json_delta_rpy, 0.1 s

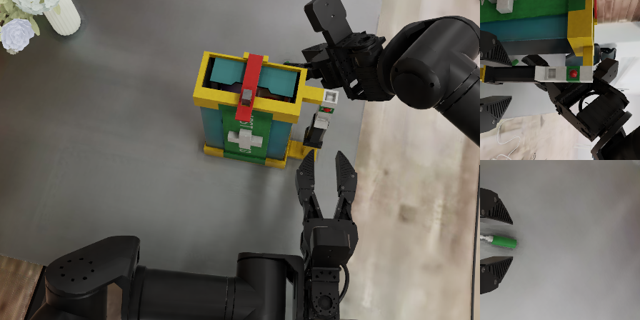R 657 -92 72, 51 31 -80, 52 -86 0, 43. L 430 -92 141, 96 -18 -20, -18 -98 1, 40. Camera 197 81 901, 31 -4 -95, -12 -99 0

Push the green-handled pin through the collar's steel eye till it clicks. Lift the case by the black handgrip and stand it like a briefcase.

{"right": {"position": {"x": -1.5, "y": 0.5, "z": -1.9}, "rotation": {"roll": 0.0, "pitch": 0.1, "yaw": 0.0}}, "left": {"position": {"x": -0.2, "y": -1.0, "z": 0.3}, "rotation": {"roll": -0.1, "pitch": 0.0, "yaw": -0.1}}}
